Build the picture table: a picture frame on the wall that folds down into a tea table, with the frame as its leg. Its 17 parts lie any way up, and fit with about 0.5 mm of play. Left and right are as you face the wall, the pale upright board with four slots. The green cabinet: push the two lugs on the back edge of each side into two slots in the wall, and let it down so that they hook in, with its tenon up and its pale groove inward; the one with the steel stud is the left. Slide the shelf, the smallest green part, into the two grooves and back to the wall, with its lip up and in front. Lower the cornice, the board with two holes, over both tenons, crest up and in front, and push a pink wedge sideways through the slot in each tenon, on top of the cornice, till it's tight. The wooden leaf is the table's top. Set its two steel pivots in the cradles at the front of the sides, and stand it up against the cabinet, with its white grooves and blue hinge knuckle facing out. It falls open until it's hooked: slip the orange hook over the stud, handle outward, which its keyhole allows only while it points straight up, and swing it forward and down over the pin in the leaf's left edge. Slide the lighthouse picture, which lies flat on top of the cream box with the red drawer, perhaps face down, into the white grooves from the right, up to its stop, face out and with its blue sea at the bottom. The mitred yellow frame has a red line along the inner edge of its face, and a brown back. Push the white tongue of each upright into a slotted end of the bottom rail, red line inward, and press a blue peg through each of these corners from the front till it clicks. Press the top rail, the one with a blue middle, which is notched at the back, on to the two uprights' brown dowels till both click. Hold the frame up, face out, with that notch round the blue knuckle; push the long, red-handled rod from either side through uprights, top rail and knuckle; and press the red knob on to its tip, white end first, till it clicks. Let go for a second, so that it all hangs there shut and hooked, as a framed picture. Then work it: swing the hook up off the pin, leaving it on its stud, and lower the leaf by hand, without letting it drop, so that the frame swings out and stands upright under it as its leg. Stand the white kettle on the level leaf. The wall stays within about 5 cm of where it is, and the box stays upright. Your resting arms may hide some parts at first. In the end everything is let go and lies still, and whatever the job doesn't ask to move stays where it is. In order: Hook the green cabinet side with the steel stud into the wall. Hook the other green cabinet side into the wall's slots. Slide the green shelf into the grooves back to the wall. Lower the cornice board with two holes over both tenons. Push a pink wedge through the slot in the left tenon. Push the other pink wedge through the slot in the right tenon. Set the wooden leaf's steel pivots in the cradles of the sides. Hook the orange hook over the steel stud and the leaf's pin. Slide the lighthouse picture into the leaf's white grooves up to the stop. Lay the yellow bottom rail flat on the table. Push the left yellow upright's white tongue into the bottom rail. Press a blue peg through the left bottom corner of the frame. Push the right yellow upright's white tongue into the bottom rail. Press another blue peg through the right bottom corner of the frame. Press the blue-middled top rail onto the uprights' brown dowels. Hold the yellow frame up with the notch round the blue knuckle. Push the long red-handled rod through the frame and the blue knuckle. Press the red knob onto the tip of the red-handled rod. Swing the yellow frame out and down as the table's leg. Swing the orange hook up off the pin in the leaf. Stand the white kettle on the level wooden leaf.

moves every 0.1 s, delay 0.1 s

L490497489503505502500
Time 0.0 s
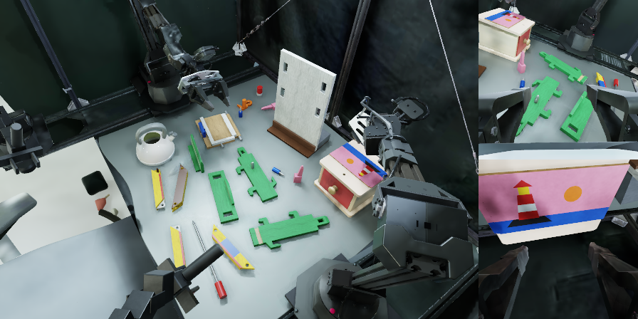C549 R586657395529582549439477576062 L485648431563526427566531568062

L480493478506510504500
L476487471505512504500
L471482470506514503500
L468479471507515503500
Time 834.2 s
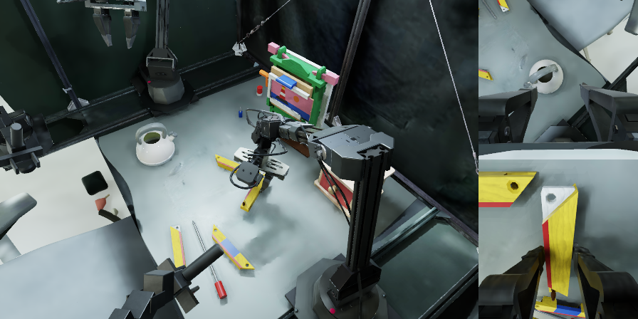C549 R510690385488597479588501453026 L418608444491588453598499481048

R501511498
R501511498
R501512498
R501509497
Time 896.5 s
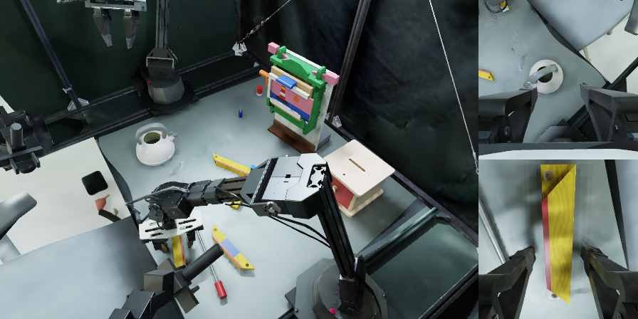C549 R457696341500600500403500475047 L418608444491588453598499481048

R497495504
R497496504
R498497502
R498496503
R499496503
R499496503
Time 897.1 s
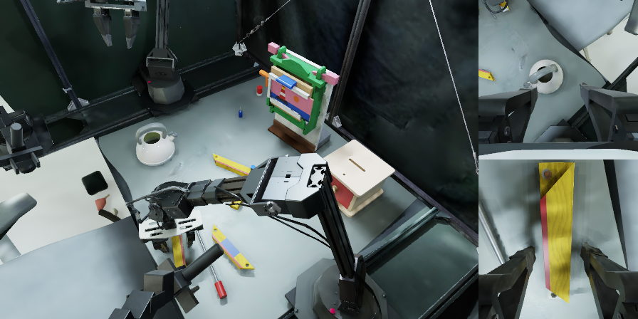C549 R457696342499600501403499475047 L418608444491588453598499481048

R499496503
R499496503
R499496502
R499496503
R499496502
R499496502
R499496502
R499496502
R499496503
R499496502
R499496502
R499496502
R499496502
R499496501500500500460
R498496501500500500460
R499497501500500500467
R497497502501499501475
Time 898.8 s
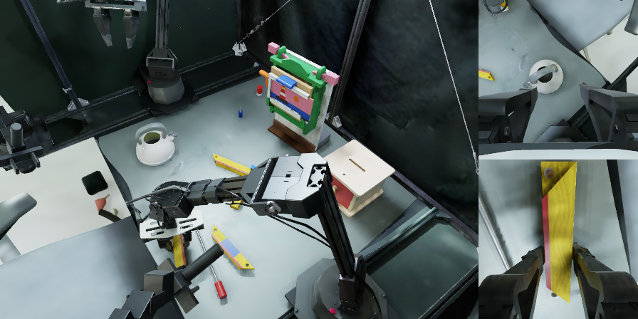C549 R457696342500600500403500475026 L418608444491588453598499481048

R496497502501500501475
R497497502501500501475
R496497501
R496497501
R496497501
R496497501
R496497502
R496497502
R496497501
R496496501
R497497501
R498498501
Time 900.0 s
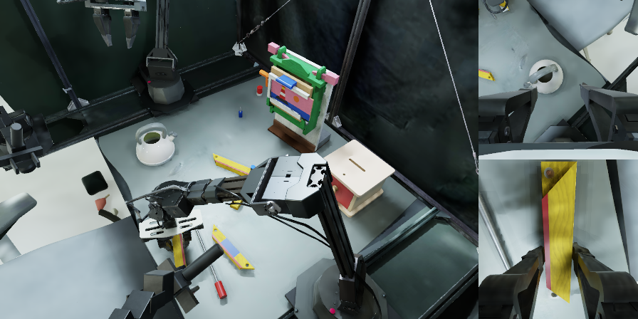C549 R457696342500600501403500475026 L418608444491588453598499481048

R498498501
R498498501
R499498501
R498498501
R499498501
R499498501
R498498502
R498498501
R498498501
R499486500
R499474500
R496467508500502501490
R493467517500505501490
R491479529500509501490
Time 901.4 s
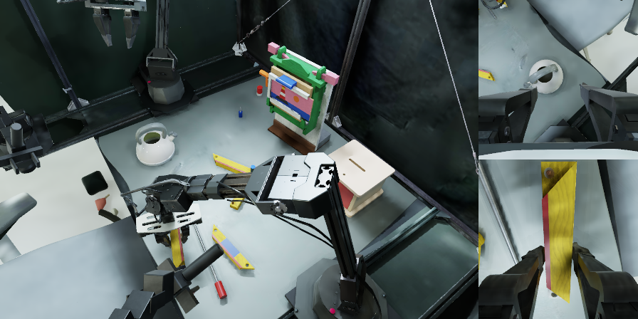C549 R456687344500600500403501476026 L418608444491588453598499481048

R490488539501512501490
R491498542500513500490
R494503542499513499490
R496504542499513499490
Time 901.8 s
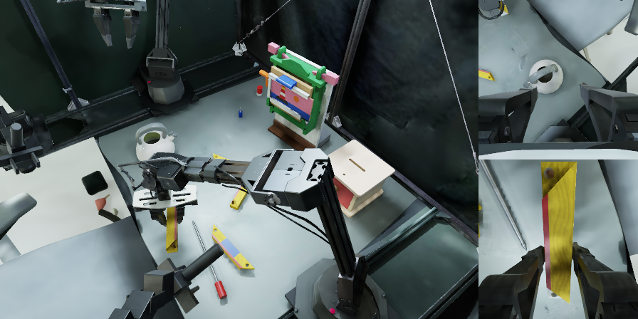C549 R453684357499600501400499491026 L418608444491588453598499481048

R497505543500513500490
R498503528500508500490
R499504528500508500490
R500504532499510500490
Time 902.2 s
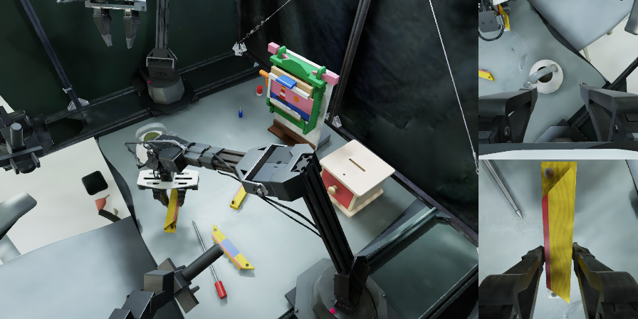C549 R452684370499600501400499503026 L418608444491588453598499481048

R502505539499512500490
R506505544500513500490
R508505544500513499490
R508505542500512500490
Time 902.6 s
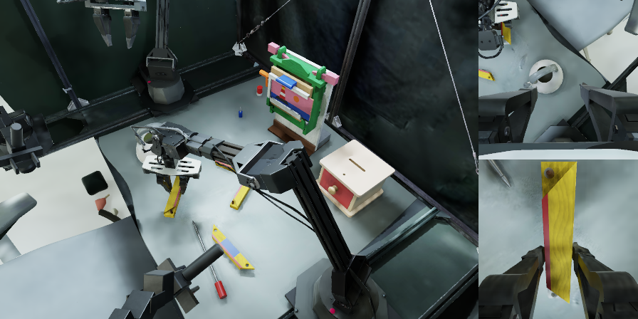C549 R453686383499600501402499517026 L418608444491588453598499481048

R510506541500512500490
R512505541500512500490
R513505538500512500490
R510504527500508500490
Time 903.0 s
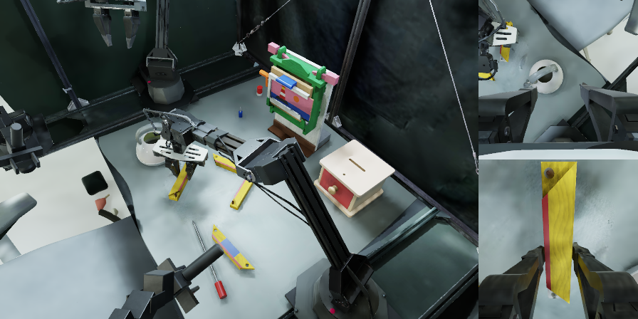C549 R457687397500600501405499531026 L418608444491588453598499481048

R508503522500507500490
R506503518500506500490
R507504517500506500490
R508503516500505500490
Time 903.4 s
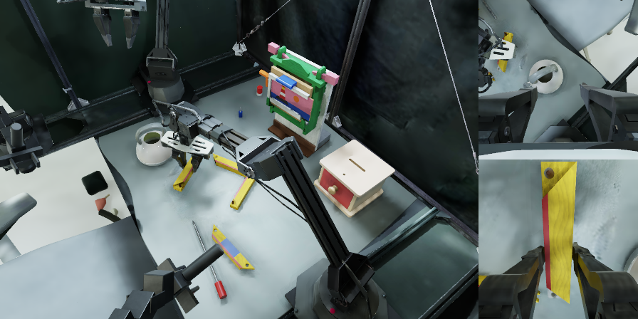C549 R459688404500600501407499538026 L418608444491588453598499481048

R507502514500505500490
R505502511500504500490
R504502509500503500490
R503501509
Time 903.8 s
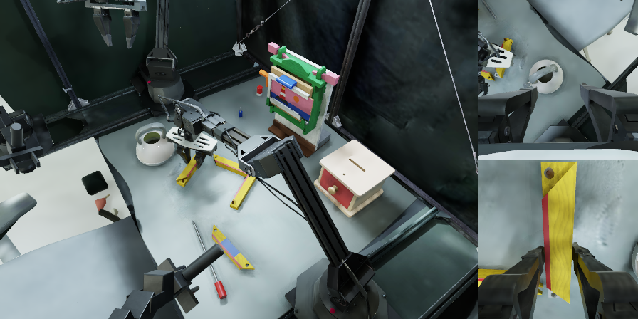C549 R461689408500600501409500542026 L418608444491588453598499481048

R503500509500503500490
R504501509500503500490
R503500507
R502500504
